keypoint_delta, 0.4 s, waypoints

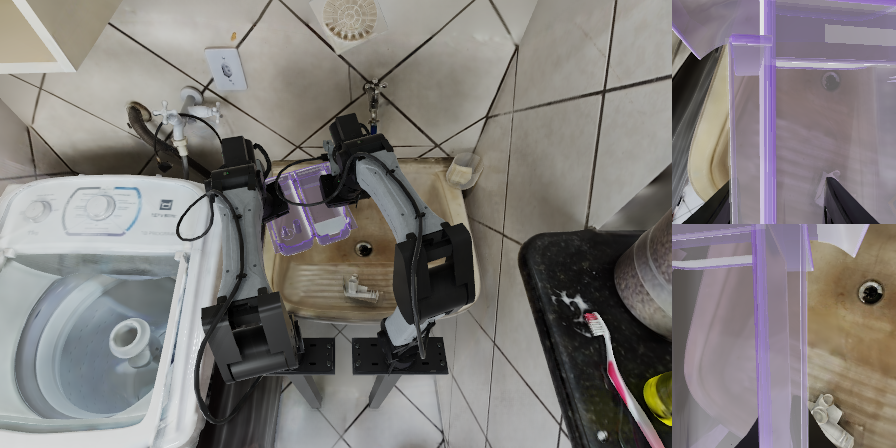R -21 668 495, -30 92 27, 92 21 32, 7. L -161 657 457, 8 90 42, 92 -23 32, 41. Camera 511, -2 84 54, 100 3 0

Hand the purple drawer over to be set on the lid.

R500500500507503502493500497 L499503500489503498500498501
